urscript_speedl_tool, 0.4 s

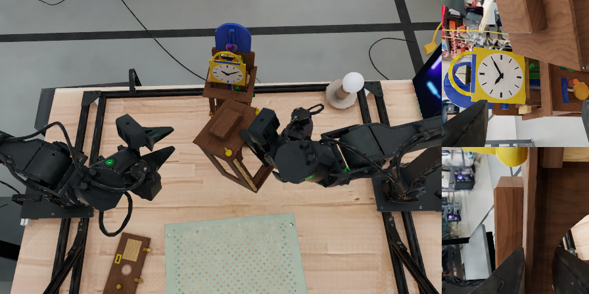R 25 625 304, -72 40 56, 36 91 -19, 13. L -127 615 292, 72 30 63, -8 93 -36, 48. Camera 1009, -3 91 41, 100 4 0

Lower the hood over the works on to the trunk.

speedl(in_tool([-0.016, -0.025, 0.044, 0.17, 0.26, 0.47]), a=5) # right
rq_move(255) # right
speedl(in_tool([0.000, 0.000, 0.000, 0.00, 0.00, 0.00]), a=5) # left
rq_move(99) # left
